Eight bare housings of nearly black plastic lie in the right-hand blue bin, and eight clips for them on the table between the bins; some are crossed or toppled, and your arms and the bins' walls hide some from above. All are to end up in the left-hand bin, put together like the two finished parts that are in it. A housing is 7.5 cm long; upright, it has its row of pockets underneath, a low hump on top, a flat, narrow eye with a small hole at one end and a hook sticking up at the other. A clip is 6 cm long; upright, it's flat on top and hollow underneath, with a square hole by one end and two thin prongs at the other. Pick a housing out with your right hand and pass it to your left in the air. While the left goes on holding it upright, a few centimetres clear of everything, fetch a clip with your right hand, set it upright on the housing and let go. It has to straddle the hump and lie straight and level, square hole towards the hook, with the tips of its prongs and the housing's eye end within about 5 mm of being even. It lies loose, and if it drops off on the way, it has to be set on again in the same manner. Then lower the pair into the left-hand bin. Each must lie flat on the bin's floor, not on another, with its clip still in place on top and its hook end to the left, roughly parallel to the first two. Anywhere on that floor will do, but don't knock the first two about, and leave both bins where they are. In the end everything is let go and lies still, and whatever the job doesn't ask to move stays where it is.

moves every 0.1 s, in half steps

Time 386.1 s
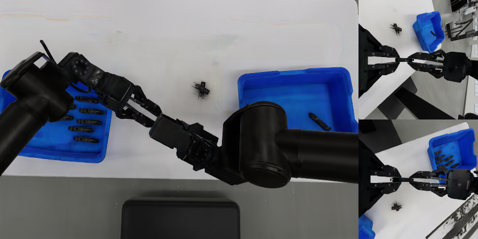C581 R498682269466588534550486585014e594596238 L488684275568563462450502414013e407623228

R500500500500500500517
R500500500500500500515
R500500500500500500506
hold
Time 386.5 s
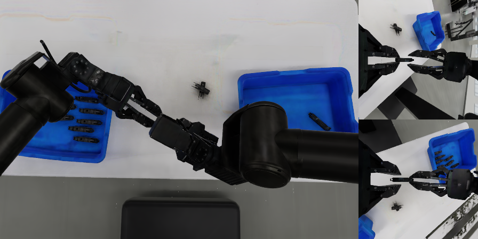C581 R498682269466588534550486585029e595596237 L488684275568563462450502414013e407623228

hold
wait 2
R505490495
R507478491
R514466488
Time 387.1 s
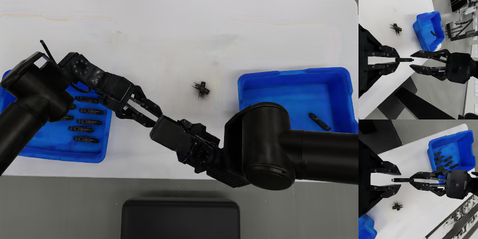C581 R499679268466588534550486586029e596595237 L488684275568563462450502414013e406623227

R518458486
R540460491 L502500498500490500490
R559464498 L504500497500480500490
R568466501 L503498492500476498490
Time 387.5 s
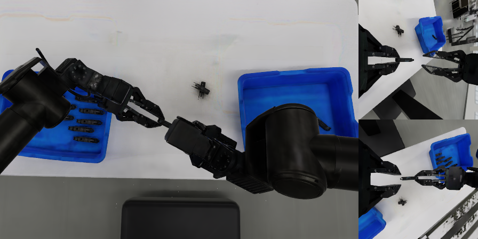C581 R508672266466588534550486586029e602590233 L488685275571563469458502409013e402622224

R543492522497500496495 L506496489500470498490
R522520543491500491495 L506498489498464500490
R511534552489502490500e464510528 L506498485498464500490
R513536550489502489500e462512527 L508496485500464498490
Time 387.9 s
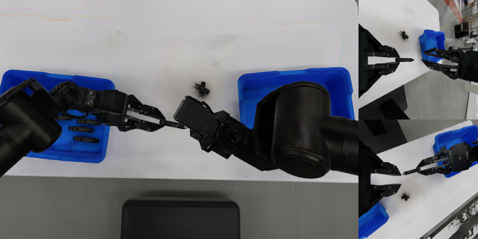C581 R512675274471591529549488586025e601589234 L489685274577562489484502401013e392620215

R510536546487502490500 L506498485498464498490
R510536548487502490500 L506498485498464500490
R513538550487502488500 L508498485498464500490
R513536550487502488500 L508496485500464500490
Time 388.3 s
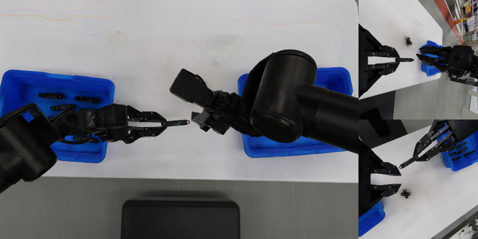C581 R514682284477595520549493587025e592590240 L490685273578562510512502401013e386618207

R513536550489502489500 L506498485498464500490
R515536550489502489500 L506498483498466500490
R516536548487502488500 L506498485500464500490
R516536548487502488500 L508498485500464498490e494512469
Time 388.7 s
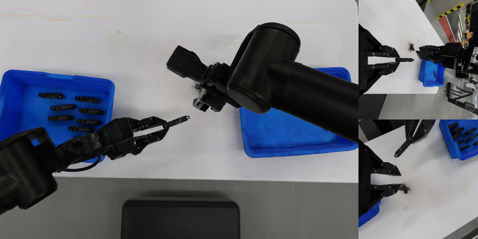C581 R516689294484598512549497587025e580590245 L491684272572562531539502408013e383618201

R514538544489502489500 L508498485498464498490e498518471
R515542540491502489500 L506500485498464498490
R512542534493502491500e442526508 L508498485498468500490
R511542526493502493500e453530504 L508500485498472500490
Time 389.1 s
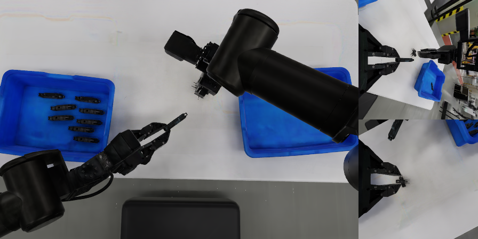C581 R518696302491599506549499587025e567592247 L492684270562562549561501421013e383621197

R507536511492502497500 L507496491500478498490
R505518505 L506500489498474498490
R506508499 L505498491498466500490
R502504498 L510498485498464498490
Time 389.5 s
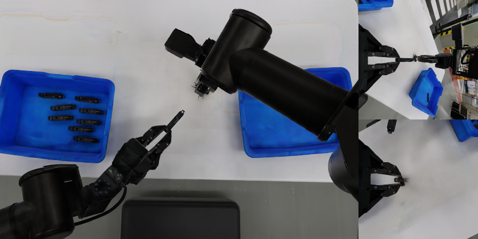C581 R518699304491600504550500587025e563594248 L492684269549562561577501437013e386627194

R502504498 L510498485500464498490
R502504498 L510502485498464498490
R503504496 L512500483498464498490
R502504498 L508500485498464498490
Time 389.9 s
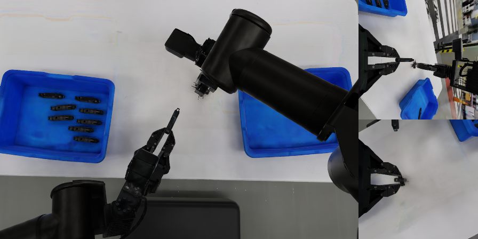C581 R518699304492600504550500587025e563595248 L493684268531561573592501460013e394638191

L510502483498464498490
L508502485498464498490e565560466
L508504485498464498490e572558461
Re504512499 L504504486498462500490
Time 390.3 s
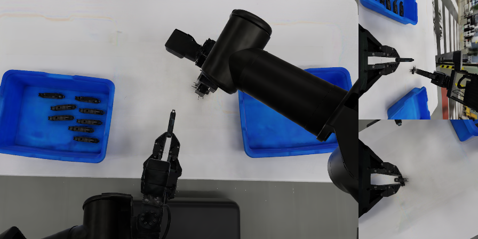C581 R519699304492600504550500587025e563595248 L494684265510561579599500487013e407649185

Re504512497 L506504487498462498490
R497500496 L507504491498480498490
L503506494e518510482
R504498503 L496502499e508504487
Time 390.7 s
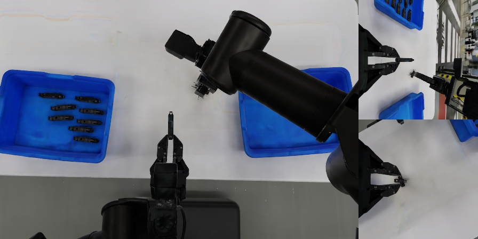C581 R518700303491600504550501587025e564596247 L495684264501561579600499499013e416654181

R502498502
hold
hold
hold
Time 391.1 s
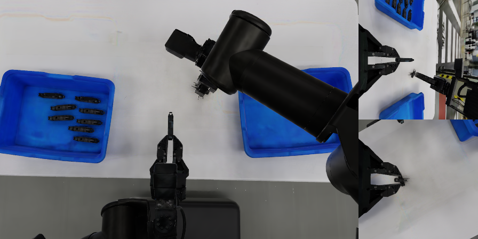C581 R518699303492600504550500587025e564596247 L495684264501562579600499499013e416654180

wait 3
R500506500
R500512502
R500512502498500498500
R498514500
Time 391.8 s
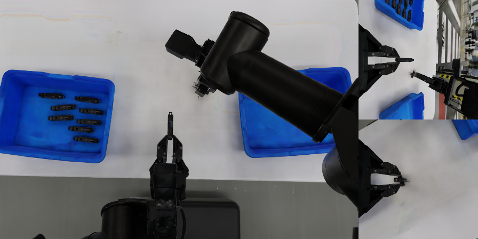C581 R519701303492600504550501587025e563597247 L495684264501561579600499499013e416654180

R498514500
R500514500498500500500
R500514500
R500516500
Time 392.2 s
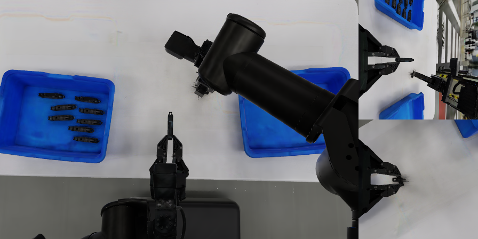C581 R519704304492600503550501587025e561599247 L495684264501561579600499499013e416654180

R500512498
R498510500
R498512502
R498514500e493520495
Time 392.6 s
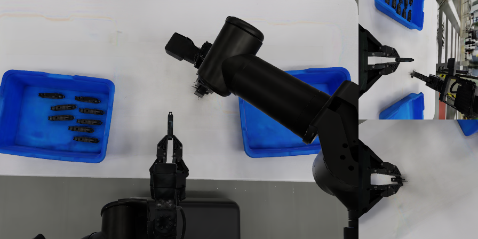C581 R519706304493600503550501587025e560600247 L495684264501561579600499499013e416654180

R500512498e495520495
R495508495
R500506500
R500506502
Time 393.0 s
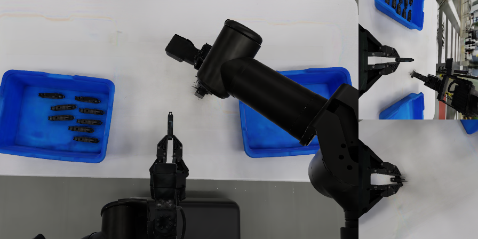C581 R519707304493600503550501587025e560602246 L495684264501561579600499499013e416654180

R498506500
R496504499
hold
hold
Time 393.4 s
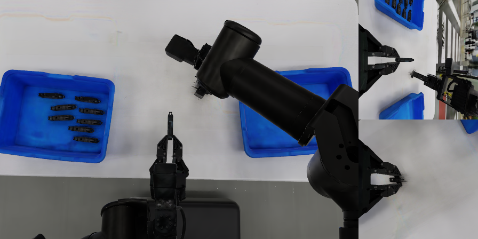C581 R518708304493600503550501587025e559603246 L495684264501561579600499499013e416654180

hold
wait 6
R500500500498500500475
R500500500498500500475
R504500503500500498483
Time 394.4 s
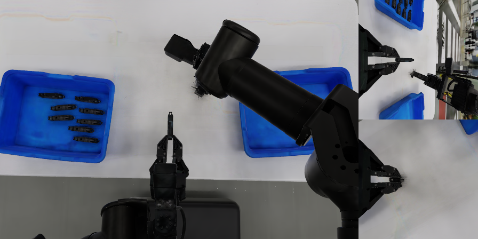C581 R518708303492600502550502587013e559603246 L495684264501561579600499499013e416654180

R504500501500500500488
R504500501500500500488
R504500501500500500488
hold
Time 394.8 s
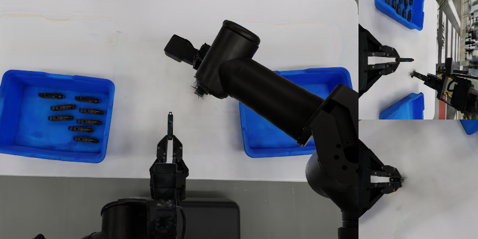C581 R518708303492600502549502587013e559602246 L495684264501561579600499499013e416654180

hold
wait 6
R502480498500504500490
R500462498
R484450496500516502490
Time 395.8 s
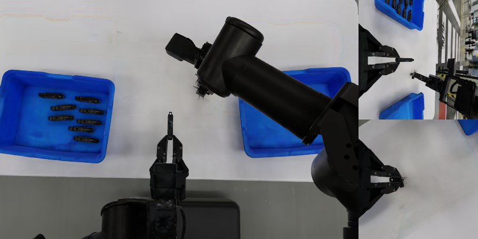C581 R519704303494600503553501585013e561601247 L495684264501561579600500499013e416654180

R473452490502526502490 Le518508474
R464454483501532504490 Le520510468
R462458479499536506490
R460460479499536506490
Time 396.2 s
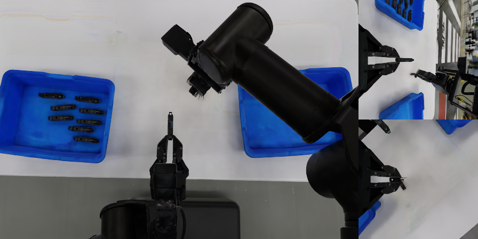C581 R514695301495600507571498570013e561602246 L495684264501561579600499499013e418655177

R460460479499536506490
R457462476499536508490e505520495 Le522508471
R459462476497538508490e519516494 Le525510465
R472462480500540502490
